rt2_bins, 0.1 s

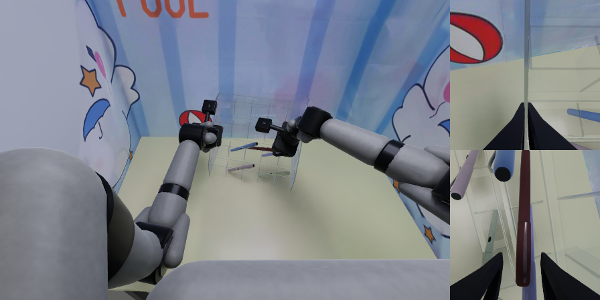R 592 -122 158, 34 19 -92, 89 -40 24, 35. L 666 103 165, 75 -17 -63, -22 -98 0, 3. Base. Camera 64 59 701, 70 0 -72, 0 -100 0

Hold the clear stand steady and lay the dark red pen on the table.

0 129 128 128 128 127 128 255 128 128 128 128 128 128 255 128 128 128
